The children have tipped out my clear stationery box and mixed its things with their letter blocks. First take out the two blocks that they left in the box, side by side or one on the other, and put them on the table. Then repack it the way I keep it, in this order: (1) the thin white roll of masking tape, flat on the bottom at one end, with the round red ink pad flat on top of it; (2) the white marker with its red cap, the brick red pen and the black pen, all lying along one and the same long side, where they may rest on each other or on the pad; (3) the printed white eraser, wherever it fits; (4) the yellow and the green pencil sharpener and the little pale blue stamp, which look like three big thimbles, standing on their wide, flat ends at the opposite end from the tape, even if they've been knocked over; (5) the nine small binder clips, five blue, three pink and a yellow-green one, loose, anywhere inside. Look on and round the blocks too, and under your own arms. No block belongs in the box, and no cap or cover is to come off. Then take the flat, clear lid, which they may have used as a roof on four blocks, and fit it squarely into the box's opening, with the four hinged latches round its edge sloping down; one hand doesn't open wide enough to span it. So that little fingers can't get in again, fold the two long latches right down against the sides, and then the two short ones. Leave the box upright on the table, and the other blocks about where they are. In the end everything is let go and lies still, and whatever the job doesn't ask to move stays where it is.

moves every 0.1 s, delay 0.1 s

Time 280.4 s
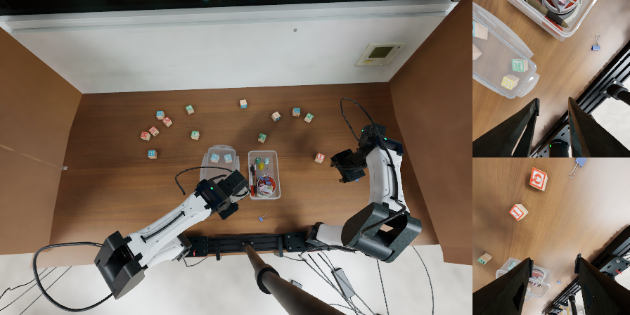C569 R599692312492600505535507407056 L493700281510599508559500419038

R542499506498515503500
R541499506498514503500
R541500506498515503500
R542499506498516503500
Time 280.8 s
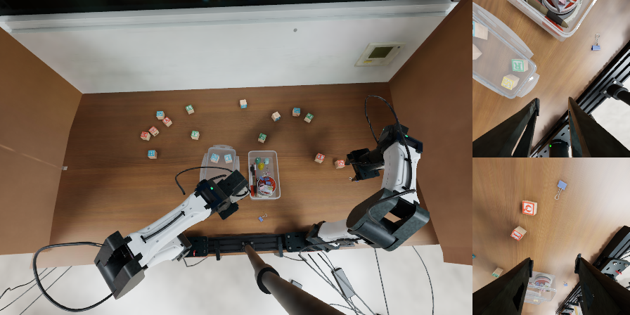C569 R611692313491600504520505402056 L493700281510599508559500419038

R541500506499516503500
R542502506498517503500 L513501498501500499500
R543503505498517503500 L526502497502500498500
R541504505498516503500 L532501497503499498500
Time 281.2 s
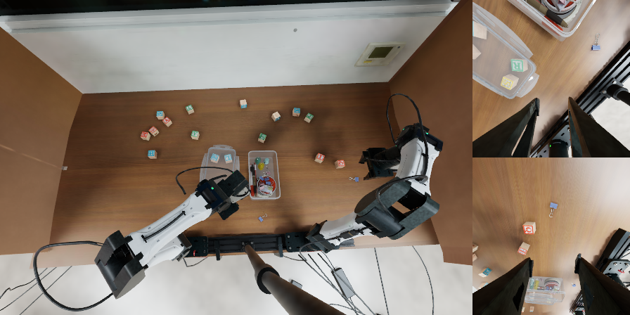C569 R624692314490599503503504400056 L496701280510599507558500419038

R532518502498514503500 L537501495503498498500
R523531501498511503500 L542502495503497497500
R518541500497509504500 L545505493502497497500
R510536496496507505500 L532503496502496498500
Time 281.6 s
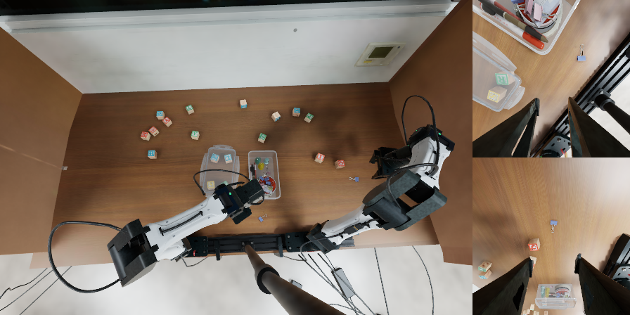C569 R634698316491599505491504401056 L507704277511599507557499418038

R504540494496505506500 L530505495502496499500
R502544496498503504500 L533507493502497499500
R500548495498502504500 L537510491502498499500
R497541493496502505500 L529508494502497500500
